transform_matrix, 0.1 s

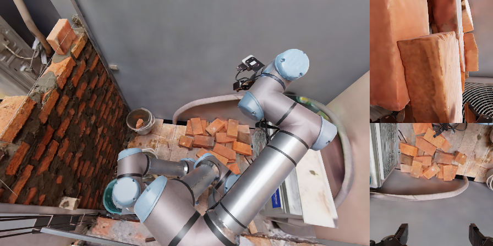R 372 -292 1044, 50 -1 -87, -1 100 -1, 88. L 329 -295 70, 59 -71 -39, 25 -29 92, 87. Camera -108 -19 1615, 49 0 -87, -2 -100 -1
right matrix: -0.867 -0.009 0.497 0.372 -0.015 1.000 -0.008 -0.292 -0.497 -0.014 -0.867 1.044; gripper: 0.088
left matrix: 0.768 0.254 0.588 0.329 0.640 -0.294 -0.709 -0.295 -0.007 0.921 -0.389 0.070; gripper: 0.087

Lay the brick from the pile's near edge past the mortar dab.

left matrix: 0.768 0.255 0.587 0.334 0.640 -0.299 -0.708 -0.300 -0.005 0.920 -0.393 0.067; gripper: 0.047
